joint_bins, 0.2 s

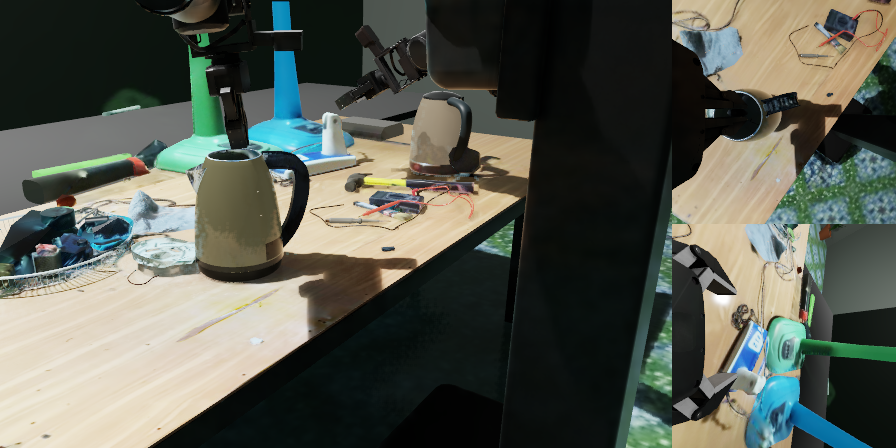R joints 8 -8 -16 -115 8 45 36, 469 -329 195, 81 20 -56, 25 -97 1, 107. L joints -30 69 -53 -127 -24 -4 -83, 283 225 226, -9 -7 -99, -57 82 0, 13. Camera -443 951 436, 55 -76 -33, -81 -59 0

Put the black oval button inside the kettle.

128 128 128 128 128 128 128 255 135 122 120 139 111 127 139 0
